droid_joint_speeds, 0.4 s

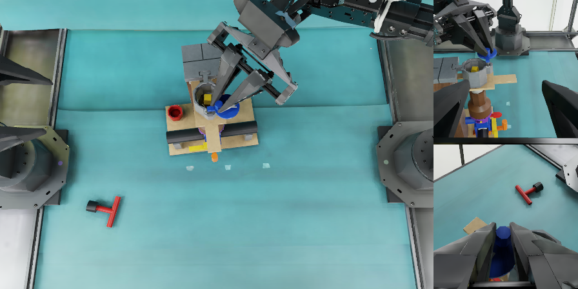R joints -29 5 5 67 70 -97, 44 2 295, -63 65 -43, 69 72 7, 10. L joints 1 -66 44 -2 28 1, 0 231 404, 0 -99 -13, -100 1 0, 61. Camera -158 -3 784, 26 2 -96, 0 -100 -2

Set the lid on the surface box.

[0.00, 0.00, 0.05, 0.02, -0.02, -0.06, 1.00, 0.00, 0.00, 0.00, 0.00, 0.00, 0.00, 0.08]
